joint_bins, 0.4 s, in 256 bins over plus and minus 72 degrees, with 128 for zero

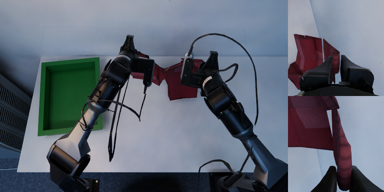R joints 36 83 -95 -34 65 -43, 373 -165 383, 77 -7 -64, 63 -10 77, 11. L joints -34 101 -116 18 65 68, 432 78 375, 71 -13 -69, 67 -16 72, 11. Camera 7 42 1063, 36 -1 -93, -2 -100 0

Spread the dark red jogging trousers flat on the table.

129 128 128 128 129 128 0 128 128 128 128 128 128 0
